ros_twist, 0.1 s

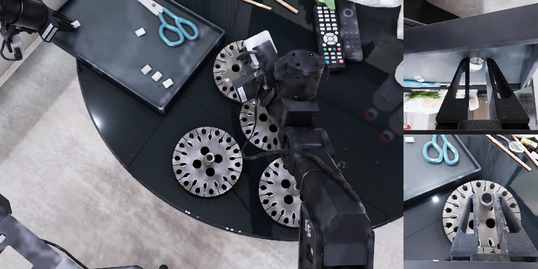R 523 135 121, 52 75 -41, 85 -49 17, 17. L 419 534 20, 54 -20 -82, 33 94 -1, 17. Camera 142 -25 777, 29 21 -93, 58 -82 0

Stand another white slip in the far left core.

right_twist: {linear: {x: 0.000, y: 0.000, z: 0.000}, angular: {x: 0.00, y: 0.00, z: 0.00}}
right_gripper: {position: 0.006}
left_twist: {linear: {x: -0.002, y: -0.003, z: -0.006}, angular: {x: 0.00, y: 0.00, z: 0.00}}
left_gripper: {position: 0.016}
